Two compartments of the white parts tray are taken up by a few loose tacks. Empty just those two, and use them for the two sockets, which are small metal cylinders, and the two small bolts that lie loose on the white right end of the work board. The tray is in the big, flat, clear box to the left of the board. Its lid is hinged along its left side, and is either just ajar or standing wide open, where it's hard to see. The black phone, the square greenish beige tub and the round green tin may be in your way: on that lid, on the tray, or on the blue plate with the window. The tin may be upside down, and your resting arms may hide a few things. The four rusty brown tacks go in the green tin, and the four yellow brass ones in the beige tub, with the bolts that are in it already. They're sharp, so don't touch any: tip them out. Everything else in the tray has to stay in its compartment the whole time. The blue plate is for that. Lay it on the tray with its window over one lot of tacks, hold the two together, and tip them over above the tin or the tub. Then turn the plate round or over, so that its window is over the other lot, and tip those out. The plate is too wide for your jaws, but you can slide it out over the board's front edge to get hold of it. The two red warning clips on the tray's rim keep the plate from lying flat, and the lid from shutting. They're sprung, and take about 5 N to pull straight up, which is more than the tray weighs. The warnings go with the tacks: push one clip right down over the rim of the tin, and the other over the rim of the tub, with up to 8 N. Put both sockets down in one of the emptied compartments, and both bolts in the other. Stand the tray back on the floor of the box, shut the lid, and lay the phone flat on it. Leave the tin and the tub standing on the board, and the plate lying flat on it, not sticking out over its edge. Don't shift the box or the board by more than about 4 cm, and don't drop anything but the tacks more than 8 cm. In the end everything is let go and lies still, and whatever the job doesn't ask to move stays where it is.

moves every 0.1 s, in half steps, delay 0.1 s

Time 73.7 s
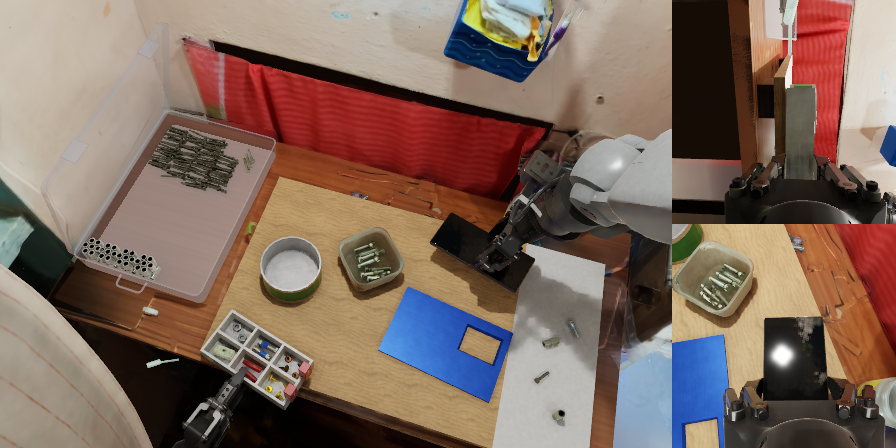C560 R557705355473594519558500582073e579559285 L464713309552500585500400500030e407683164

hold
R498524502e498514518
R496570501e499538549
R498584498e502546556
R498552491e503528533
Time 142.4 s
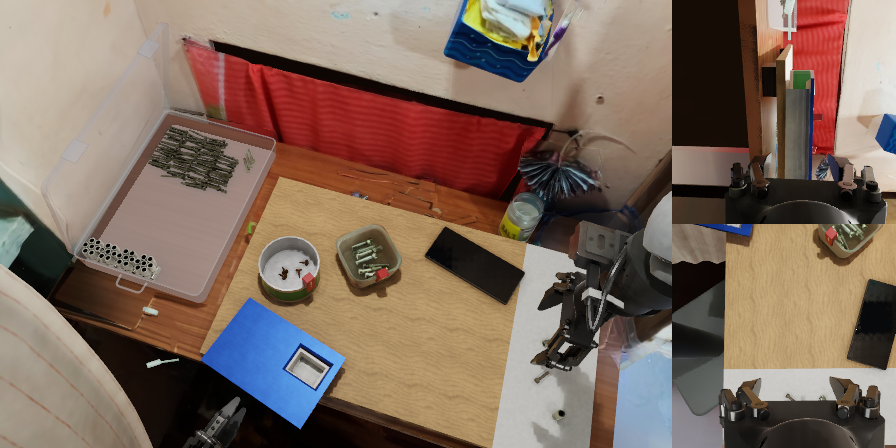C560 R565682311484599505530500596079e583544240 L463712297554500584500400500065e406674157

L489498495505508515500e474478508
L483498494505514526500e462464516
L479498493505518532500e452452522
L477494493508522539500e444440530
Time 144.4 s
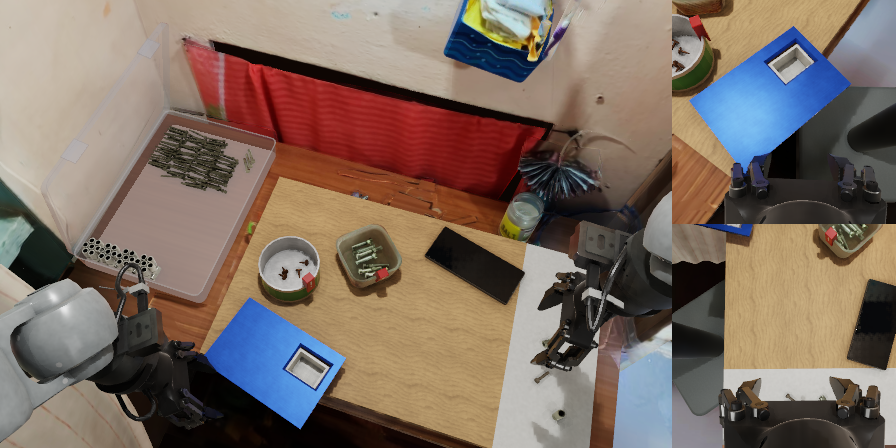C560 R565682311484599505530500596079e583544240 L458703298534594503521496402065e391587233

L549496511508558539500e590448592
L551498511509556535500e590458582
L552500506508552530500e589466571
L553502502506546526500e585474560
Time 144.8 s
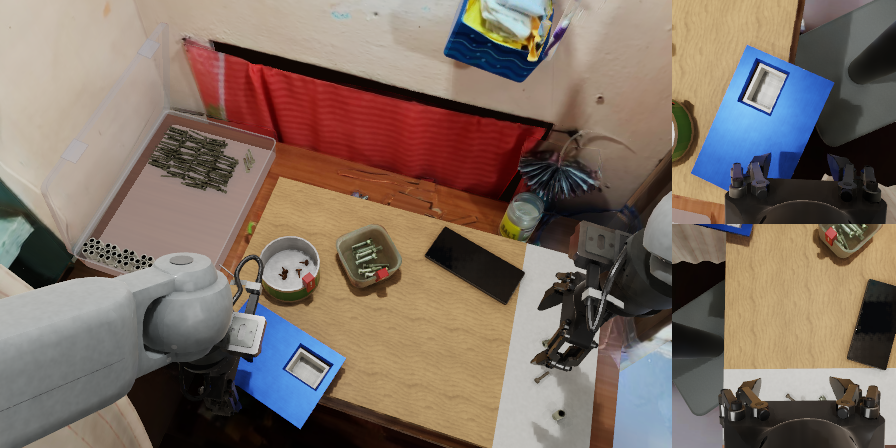C560 R565682311484599505530500596079e583544240 L467702301508600501479502402065e409576252

L549504501505542522500e577482550
L543506499504536517500e567488540
L535506498503528513500e555492531
L526504495502520511500e538496521
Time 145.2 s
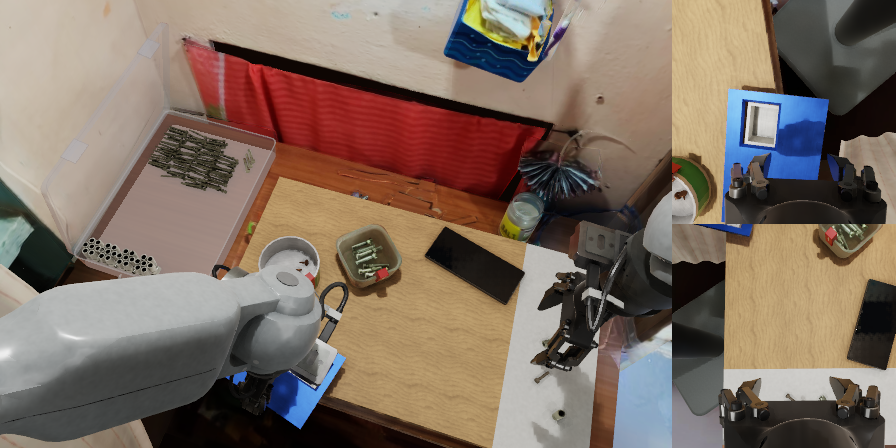C560 R565682311484599505530500596079e583544240 L477703301493600505452501412065e424572262

L515502497501510506500e522498513
L506500499e507500504
hold
hold
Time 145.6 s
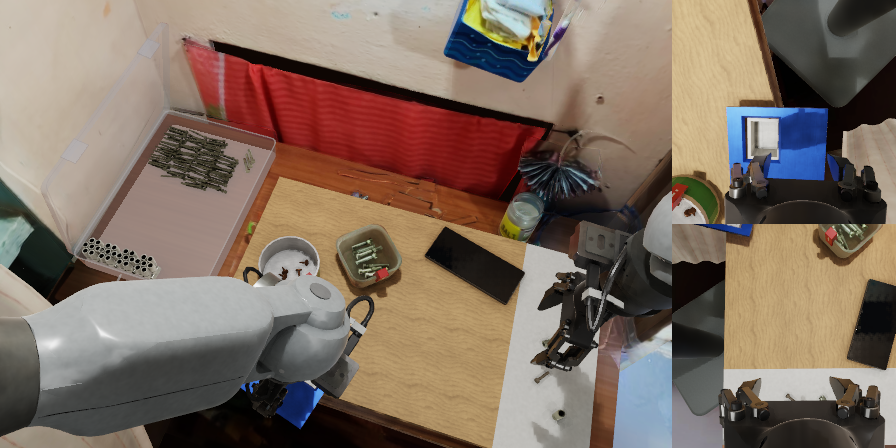C560 R565682311484599505530500596079e583544240 L479703300490599505447499415065e429572264

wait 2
L500512502502502500514
L500522502502502500514
L500526498500500500510
L498516498
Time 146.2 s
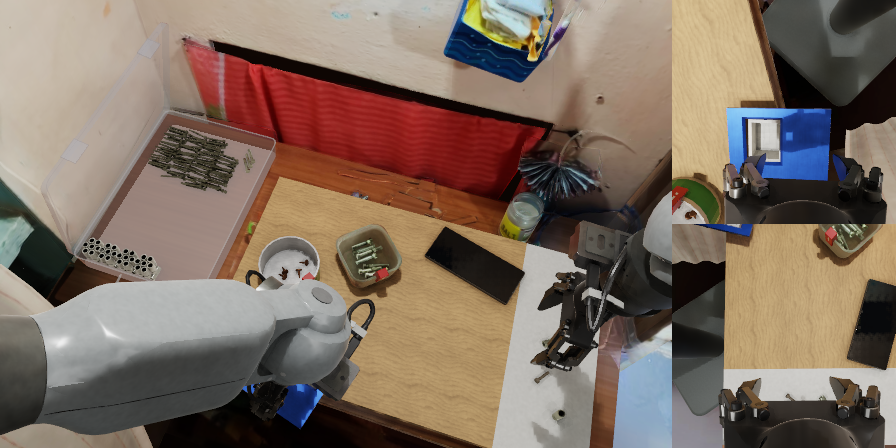C560 R565682311484599505530500596079e583544240 L480706301490599507446500416078e429573266

L498512500
L498512502
L498514500e492516510
L500512502e492516508
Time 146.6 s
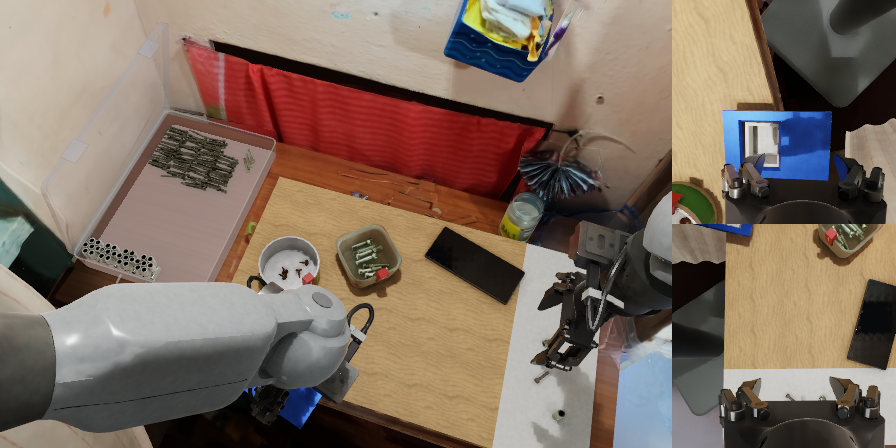C560 R565682311484599505530500596079e583544240 L479708301490599506446500416079e429575267

L502510500
L502510502
L500508502
L498506502
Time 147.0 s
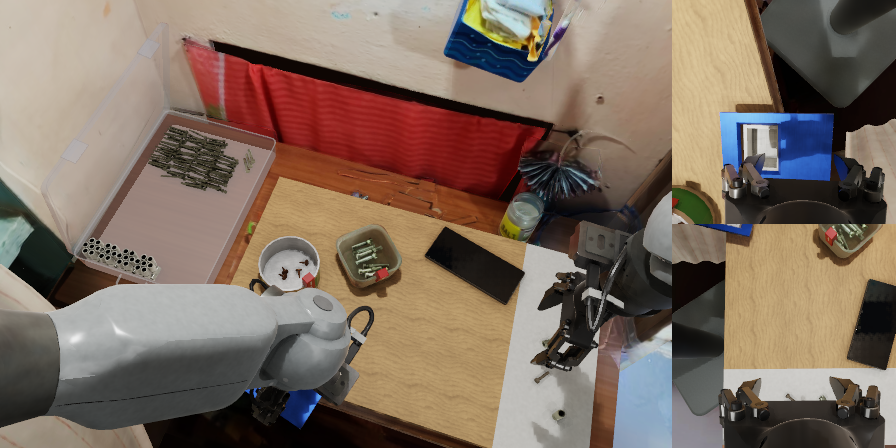C560 R565682311484599505530500596079e583544240 L480710300490599506446500416079e428577269

hold
hold
hold
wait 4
L500500500500500500460
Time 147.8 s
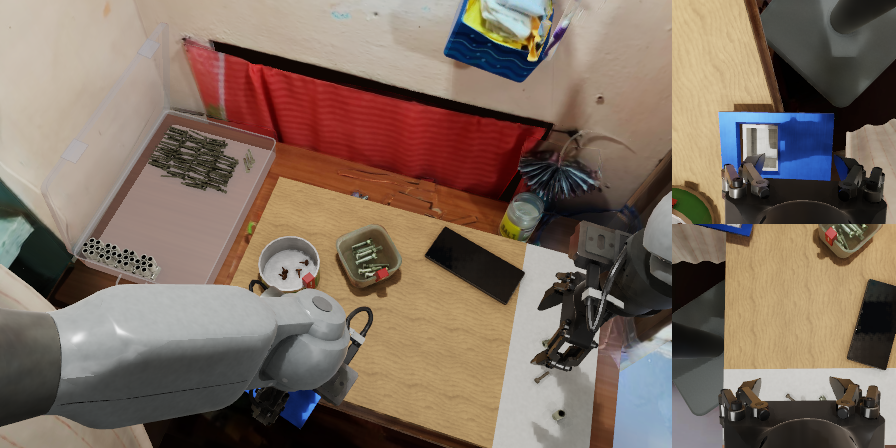C560 R565682311484599505530500596079e583544240 L479711301490599506446500416079e428578269

L500500500500500500460
L500500500500500500460
L502500500500500500460
L502500500500500500460
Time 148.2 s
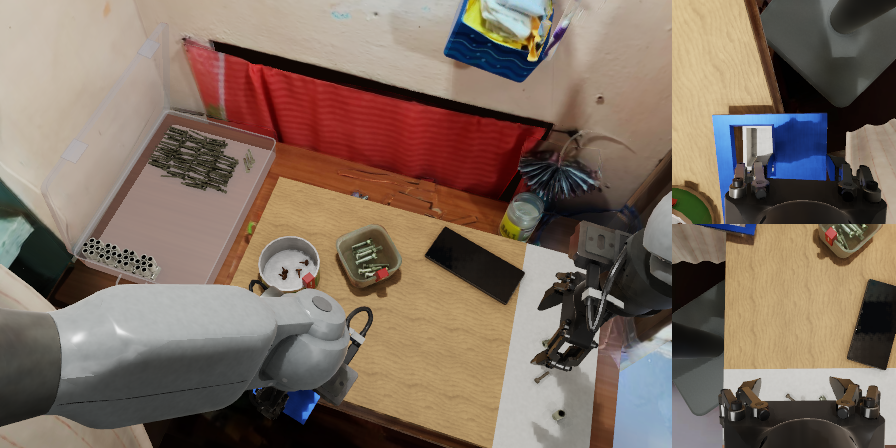C560 R565682311484599505530500596079e583544240 L479711301490599506446500416059e428578269

L500500500500500500460
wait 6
L500484500e496490489
L500454498e494474474
L502444500e493468468
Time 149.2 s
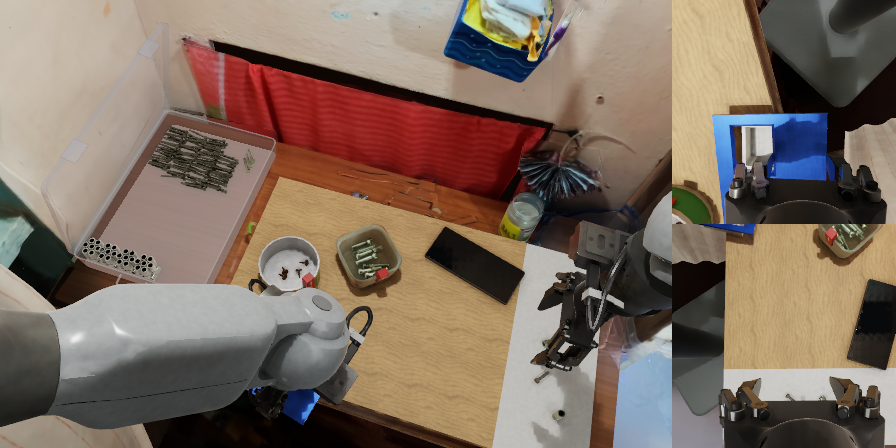C560 R565682311484599505530500596079e583544240 L479709300490599506446499416059e428577268

L503466503e496480481
L502490500
L502496498
hold
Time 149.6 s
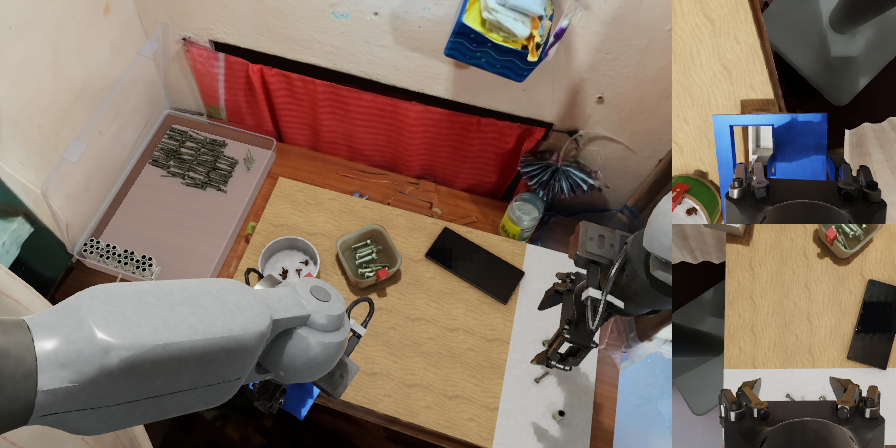C560 R565682311484599505530500596079e583544240 L479704301490599506446500416059e427573265

hold
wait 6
L493496496500516500490
L485490495500532500490
L477490495502538500490
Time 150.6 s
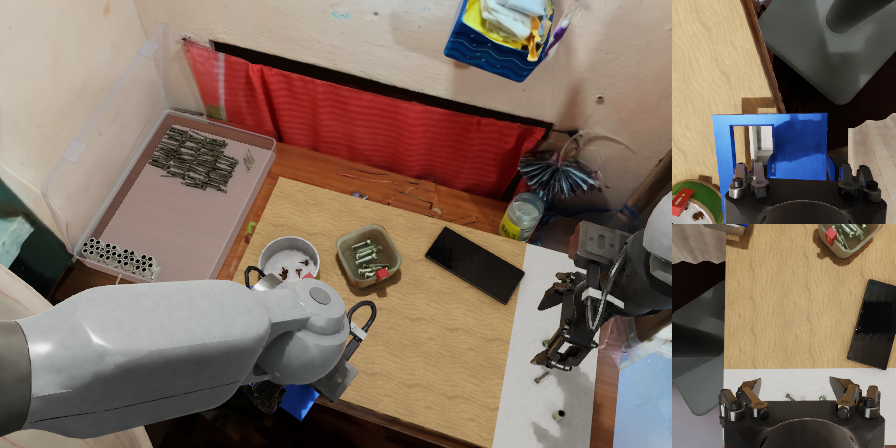C560 R565682311484599505530500596079e583544240 L479702301491599507439500421059e426572263

L477492495504538501490e459500472
L479494495506536501490e457504472
L483496492506538499490
L480496496506538499490
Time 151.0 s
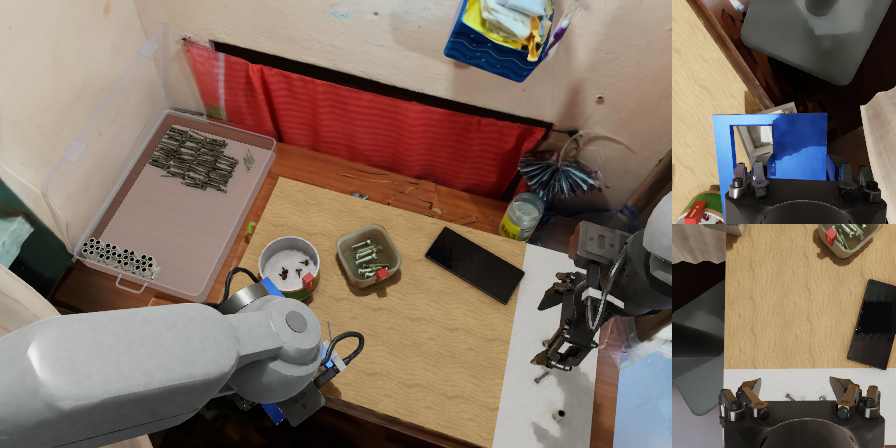C560 R565682311484599505530500596079e583544240 L475700300493599513419502441059e420571257

L478496497506536501490
L480496500507536504490
L482496500507538504490
L481496502506538501490
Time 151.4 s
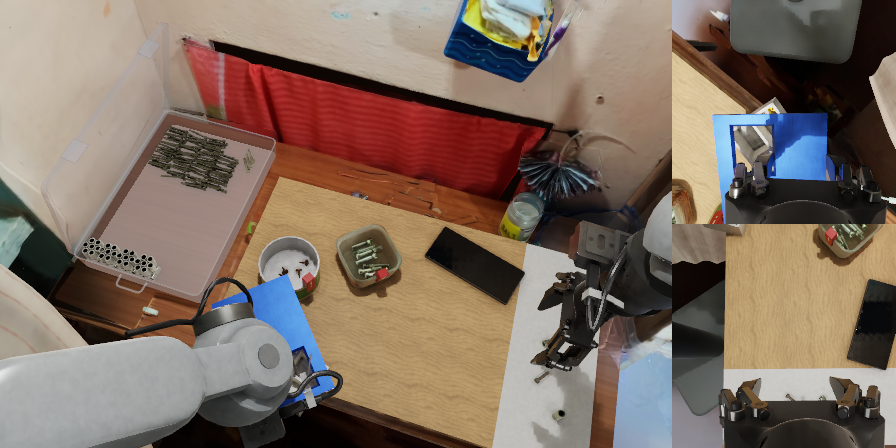C560 R565682311484599505530500596079e583544240 L471699301497598520406504467059e415570251

L481496504508536502490
L483496504507536504490
L485498503505536505490
L484496507505536505490
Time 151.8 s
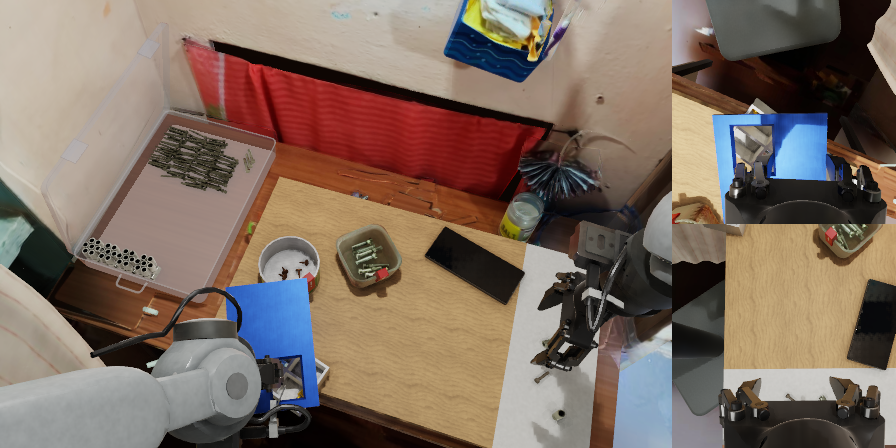C560 R565682311484599505530500596079e583544240 L468698302501597526400502495059e409570244

L486496509505536505490
L485498511505536505490
L487498511505536505490
L487498511503536505490
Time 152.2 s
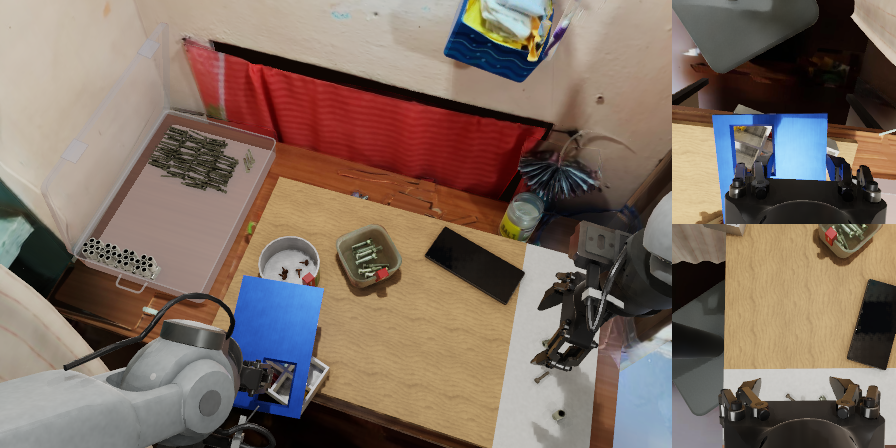C560 R565682311484599505530500596079e583544240 L465697305504596529403497523059e405572240

L489496514503536505490
L488496516503534507490
L490498516503534507490e503494495
L492500517501536506490e515482499
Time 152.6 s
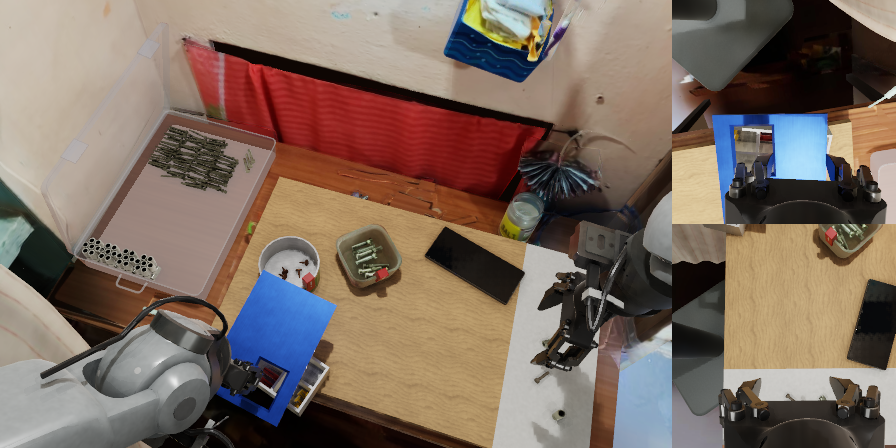C560 R565682311484599505530500596079e583544240 L463696307508595530413492549059e401574236

L488500518500536508490
L491498521500534508490
L494500517498534508490e532474511
L498502518497536505490e551460518
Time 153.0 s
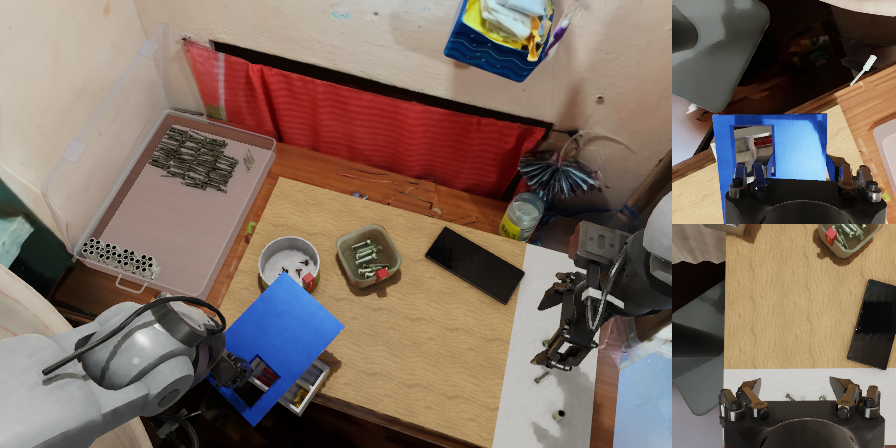C560 R565682311484599505530500596079e583544240 L462696310510596527431487571059e403572237

L491500521496536507490
L491502523496534507490
L498504520496536507490e543480528
L500508518494536507490e548480533
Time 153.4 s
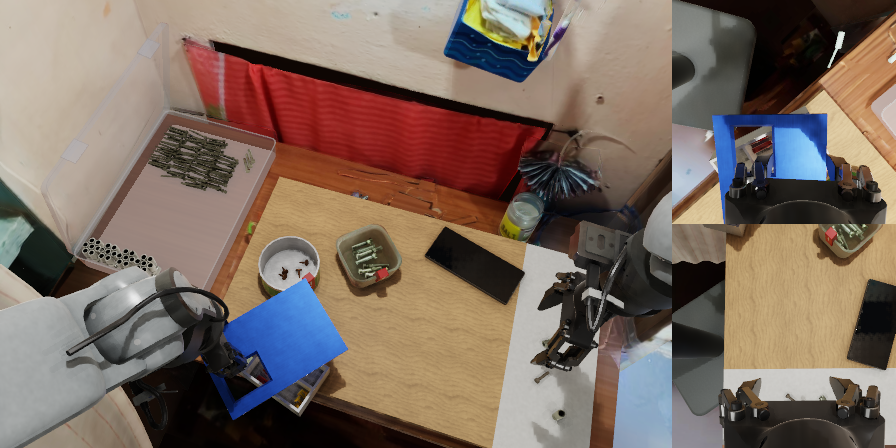C560 R565682311484599505530500596079e583544240 L462696314513597521454487588059e410567241

L498506520494536507490
L501508521495536505490
L502510517494536507490
L504512517492536506490
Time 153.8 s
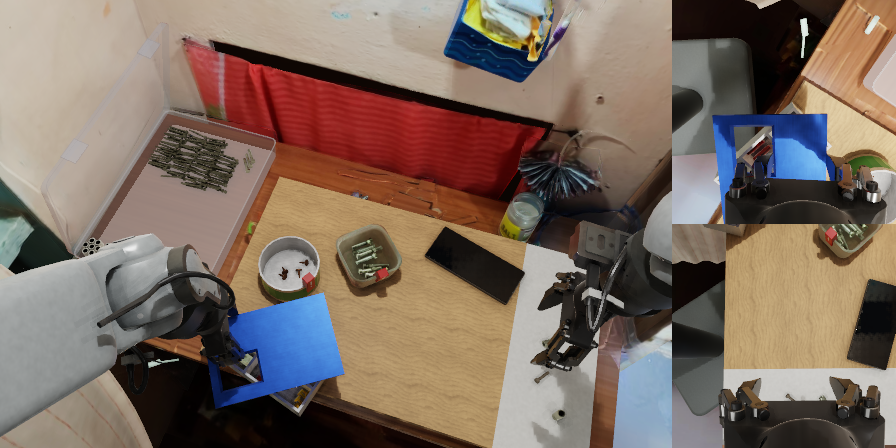C560 R565682311484599505530500596079e583544240 L463697317513598514481489597059e418565247

L506512518493538505490
L508512518493538503490
L509512514493536503490
L511514515493536503490e500528535
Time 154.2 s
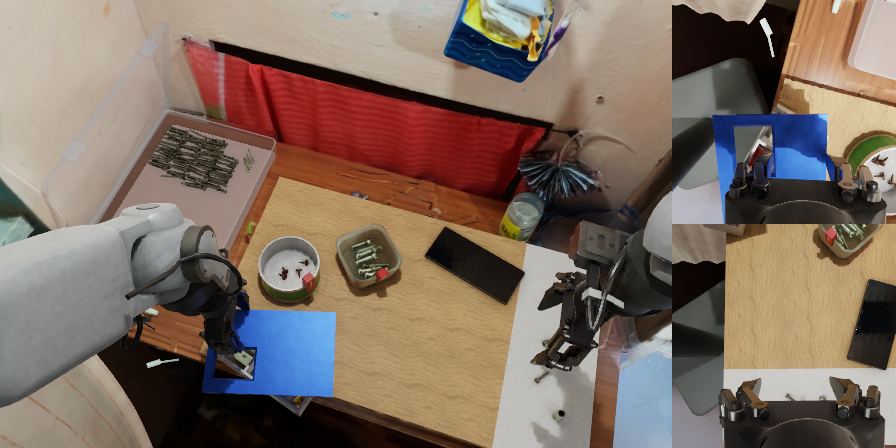C560 R565682311484599505530500596079e583544240 L465699320512599505509494599059e422568255

L513514513493538503490e496534536
L516514512494534501490
L512512509496528501490
L508510508498522500490
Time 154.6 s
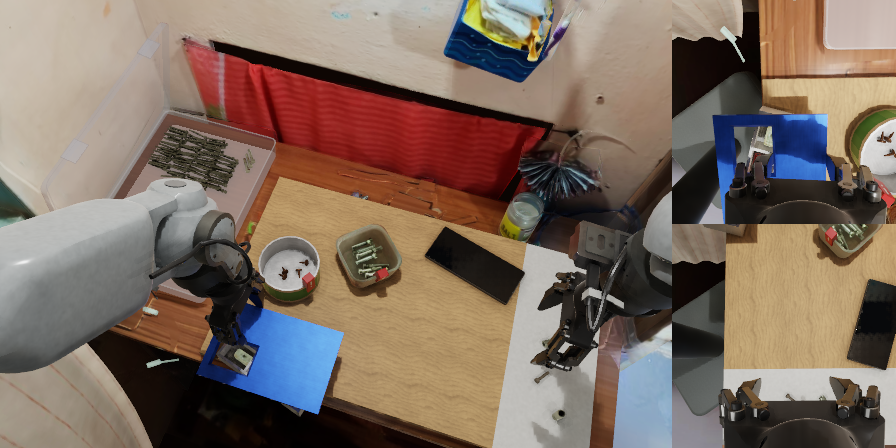C560 R565682311484599505530500596079e583544240 L467702322511599498535498594059e423573261

L503506503498512500490e481524510
L504506501498512502490e477528509
L510508502498516500490
L510508502498518500490
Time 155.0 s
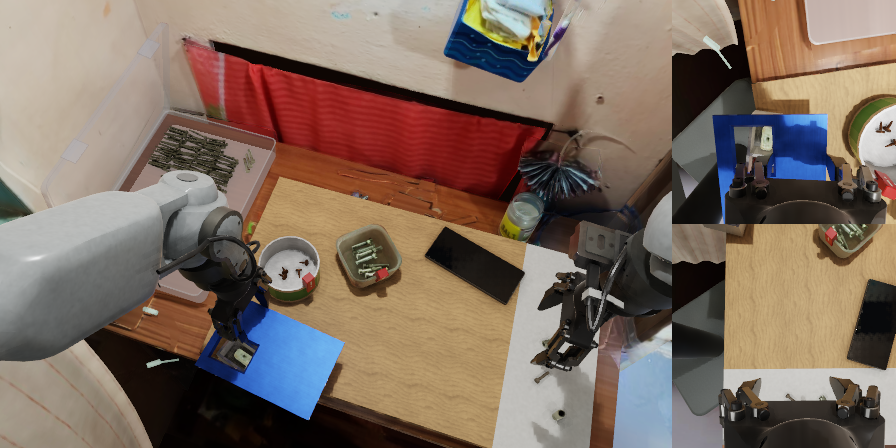C560 R565682311484599505530500596079e583544240 L468703323510599496546499589059e422576264

L506510501498518500490
L504508501498512500490e486522509
L502504500e483520504
hold
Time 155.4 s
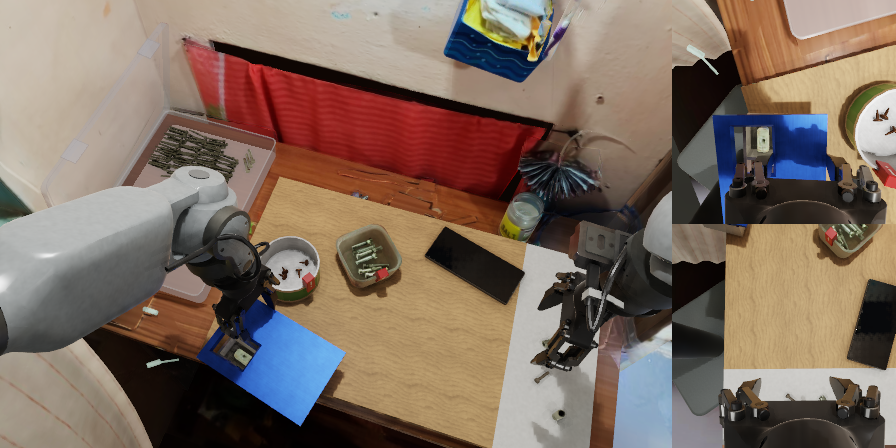C560 R565682311484599505530500596079e583544240 L470704324510599494555500584059e421579266

hold
L497502497
L497502497
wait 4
L498512498500502500490e501506504
L496532499500506500490e503512513
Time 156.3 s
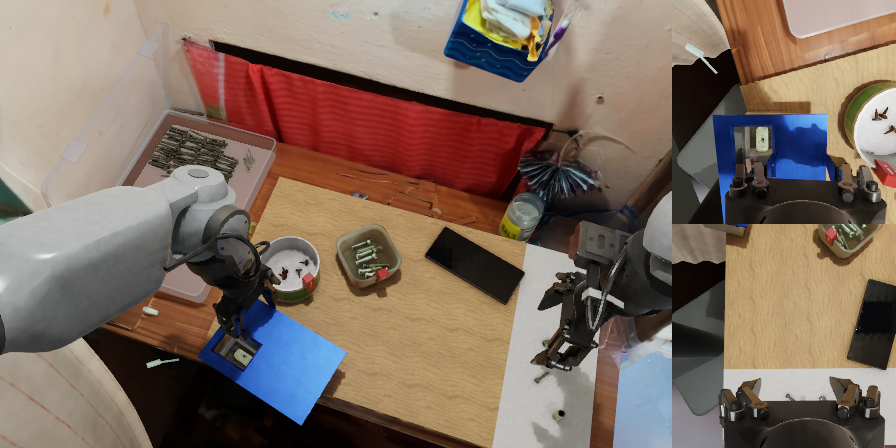C560 R565682311484599505530500596080e583544240 L470704324510599494555500584059e420580267

L498536498500508500490e507514516
L498522498e504508509
L500504502
hold
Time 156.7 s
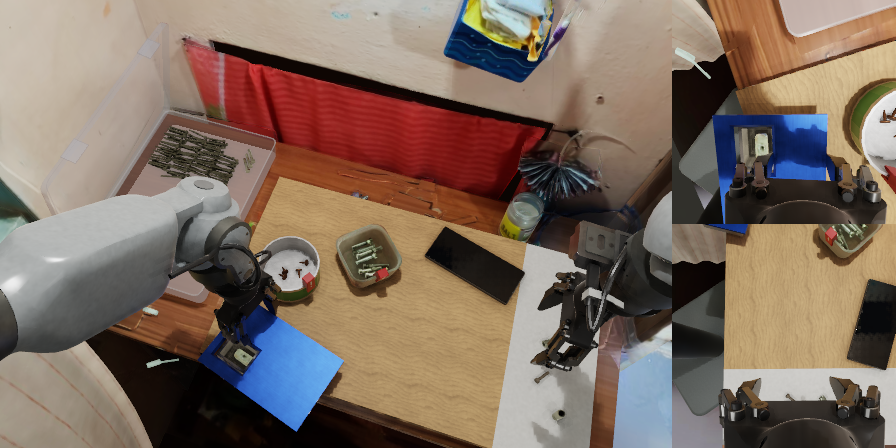C560 R565682311484599505530500596080e583544240 L469709323510599493558500582059e421582268

hold
hold
L502498502500500500514
L502498502500500500510
L500464500500500500507
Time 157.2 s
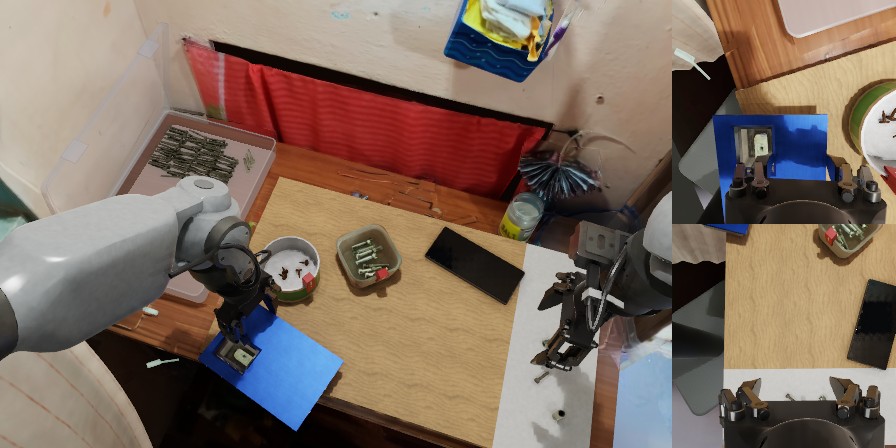C560 R565682311484599505530500596080e583544240 L469709324510599494558500582063e421582268

L500432498e480482471
L503446505e479490477
L504484501
hold
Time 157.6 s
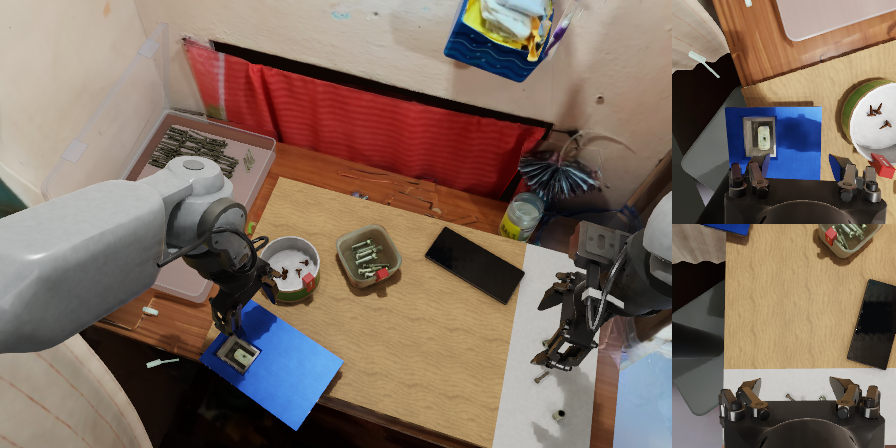C560 R565682311484599505530500596080e583544240 L469700324510599494558499582068e418580265

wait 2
L498500498500498498500e495502497
L495496497499492494500e482502488
L491490496501482488500e464504476
L485484495500472480500e448508460
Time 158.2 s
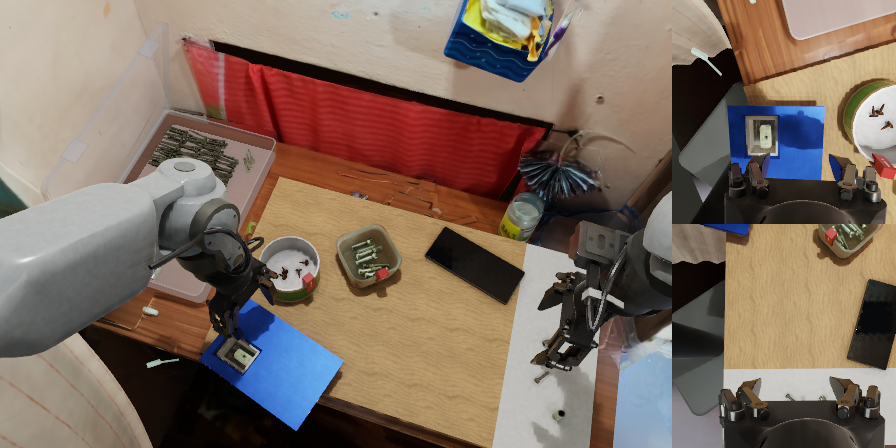C560 R565682311484599505530500596080e583544240 L469700323513599494554498584068e415581262

L479478493500466473500e433512444
L475474492501460469500e423520432
L475468492502454464500e416528416
L474464490501450459500e415536403
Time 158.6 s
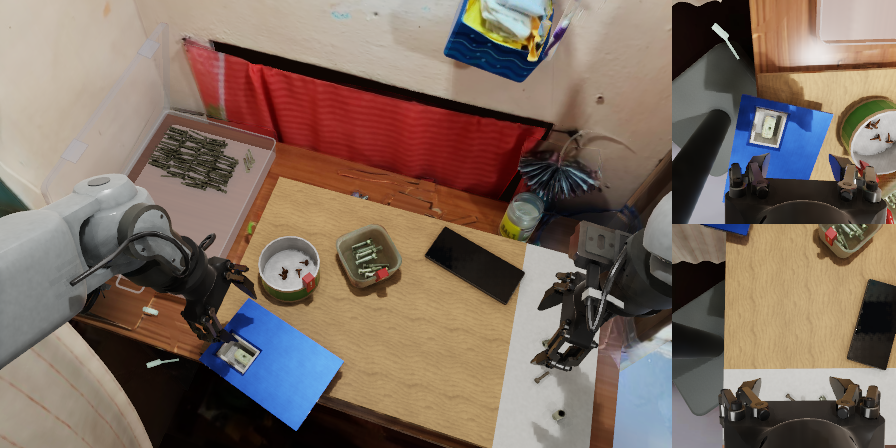C560 R565682311484599505530500596080e583544240 L465695323534594501528488595068e401584250

L472460490499448457500e417548393
L471456491500446453500e422560382
L471454491499444449500e429572376
L472452490497444448500e443582370
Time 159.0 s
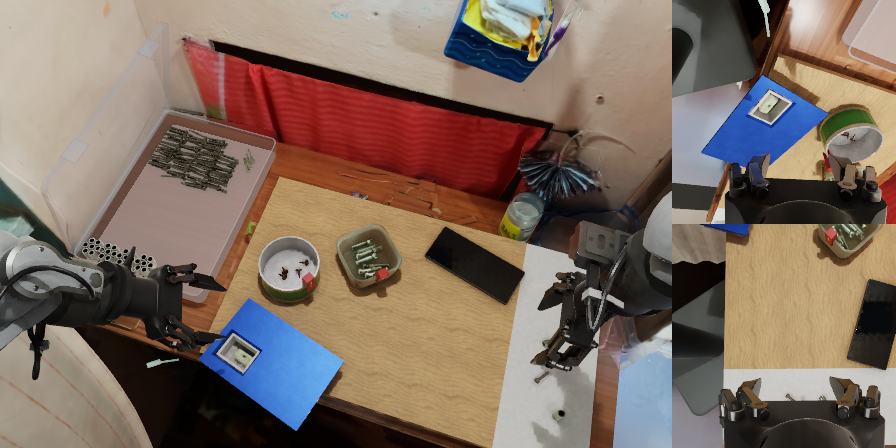C560 R565682311484599505530500596080e583544240 L458686321559578520485486598068e385595228

L472452490498446446500e457590372
L472450488498448444500e471598373
L472454486496452446500e486604378
L476454487496458446500e501606387
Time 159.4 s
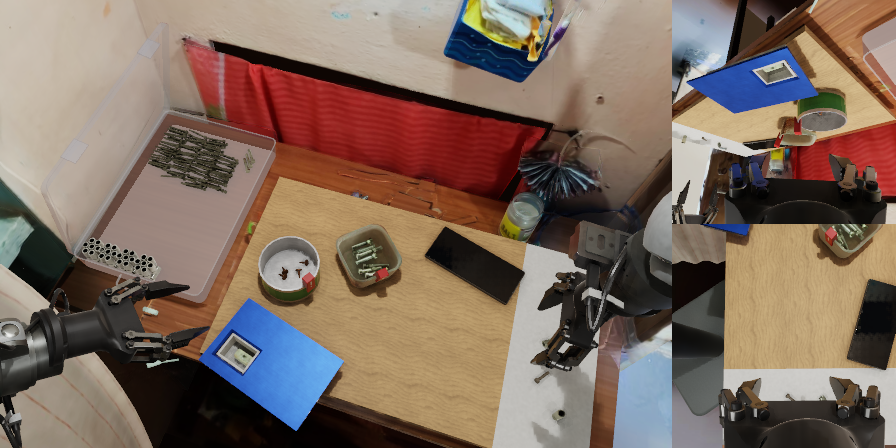C560 R565682311484599505530500596080e583544240 L452676320572552546445503583068e376615201

L479456485496462446500e513604398
L481462485497466450500e522600409
L485464484496470454500e530592421
L491468486497476456500e533586434
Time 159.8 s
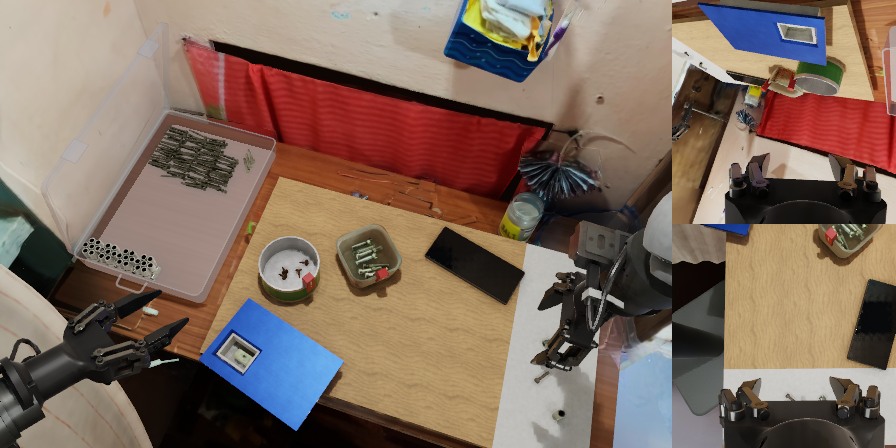C560 R565682311484599505530500596080e583544240 L446667317571526565430530565068e379635181

L492470488500482463500e534572448
L494478490498486471500e529558461
L497482493499490479500e523542472
L501488494501496488500e514524485
